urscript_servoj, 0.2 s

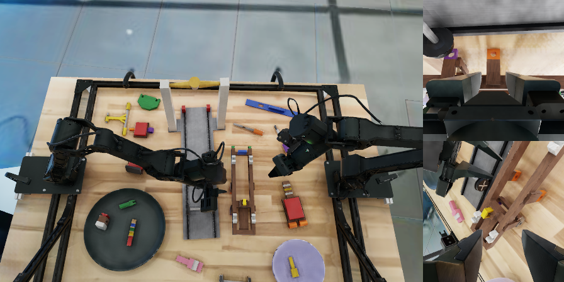R joints -9 53 42 -40 -22 54, -26 -199 176, -29 62 -73, 43 -60 -68, 33. L joints 2 116 69 3 -4 -3, -32 -55 59, 0 -71 -71, 100 0 0, 34. Camera -307 -1 1037, 40 -1 -92, 1 -100 2
servoj([-0.1620, 0.9264, 0.7288, -0.7040, -0.3900, 0.9450]) # right
rq_move(150) # right
servoj([0.0311, 2.0305, 1.1956, 0.0567, -0.0655, -0.0485]) # left
rq_move(147) # left

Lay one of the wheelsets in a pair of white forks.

servoj([-0.0879, 0.9494, 0.7228, -0.6701, -0.3460, 0.9742]) # right
rq_move(146) # right
servoj([0.0242, 1.9861, 1.1665, 0.0235, -0.0796, -0.0433]) # left
rq_move(148) # left
